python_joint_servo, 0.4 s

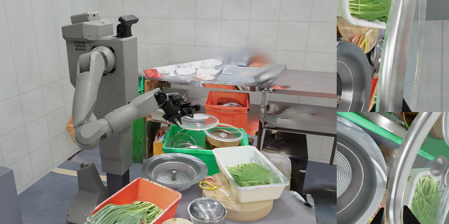R joints -16 -44 33 128 46 -11 76, 468 -104 320, 42 34 -84, 65 53 54, 17. L joints -11 14 -11 -121 107 30 -32, 500 41 310, 67 -70 -26, 13 -23 96, 13. Torso joints -151. Base. Camera 967 -1720 1010, -31 89 -34, 94 33 0
right.servo_j([-0.279, -0.774, 0.575, 2.240, 0.800, -0.196, 1.331])
right.gripper.move(0.017)
left.servo_j([-0.189, 0.243, -0.190, -2.107, 1.875, 0.526, -0.559])
left.gripper.move(0.013)
torso.move(-0.151)
base.move(0.000, 0.000, 0.000)

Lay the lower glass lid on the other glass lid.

right.servo_j([-0.279, -0.773, 0.583, 2.240, 0.798, -0.193, 1.326])
right.gripper.move(0.037)
left.servo_j([-0.188, 0.239, -0.198, -2.111, 1.893, 0.531, -0.550])
left.gripper.move(0.000)
